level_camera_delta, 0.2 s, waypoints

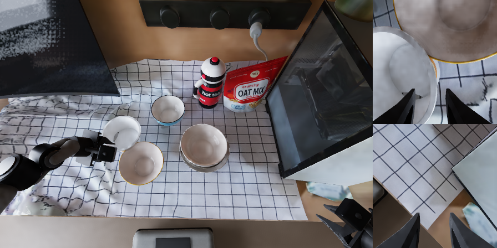R 351 510 15, -29 79 53, 70 -21 68, 30. L -269 567 216, 38 88 28, -21 38 -90, 32. Base. Camera 661, -1 88 48, 100 1 0

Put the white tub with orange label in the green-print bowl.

R500500501500500500501 L502517507499502500502 B500500499
